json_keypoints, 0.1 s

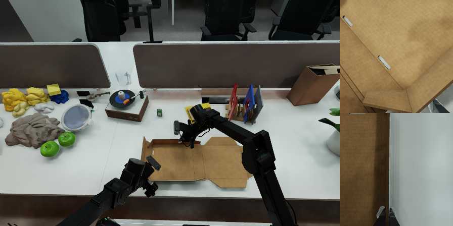R 428 42 39, -3 59 -81, 100 1 -3, 3. L 236 202 51, 53 -20 -83, -65 -72 -25, 82. Camera -66 76 819, 66 3 -75, 2 -100 -2
{"right": {"points": [431.3, -28.4, 135.8, 416.4, 42.3, 39.3, 439.0, 42.6, 38.7]}, "left": {"points": [172.3, 225.2, 150.1, 202.6, 165.4, 38.3, 268.9, 238.2, 63.6]}}

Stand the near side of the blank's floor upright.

{"right": {"points": [431.4, -28.6, 135.7, 417.8, 42.2, 39.2, 437.8, 42.4, 38.7]}, "left": {"points": [180.0, 224.1, 155.1, 215.3, 166.8, 43.3, 281.5, 238.6, 74.4]}}
